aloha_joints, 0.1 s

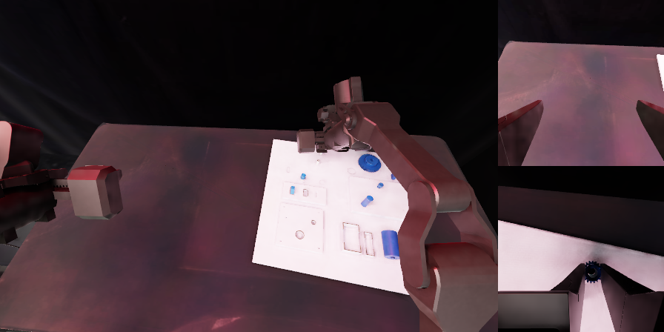R joints 4 143 128 -47 0 0, 593 -211 49, 46 3 -89, 6 -100 0, 11. L joints -1 69 73 -45 0 0, 348 246 273, 75 -2 -66, -1 -100 1, 86. Camera 185 -16 545, 56 4 -83, 3 -100 -3
[-0.009, 1.208, 1.272, -0.782, 0.006, -0.008, 1.00, 0.069, 2.499, 2.234, -0.823, -0.005, 0.005, 0.13]

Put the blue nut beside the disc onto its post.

[-0.009, 1.208, 1.272, -0.782, 0.006, -0.008, 1.00, 0.070, 2.496, 2.207, -0.795, 0.001, 0.012, 0.05]
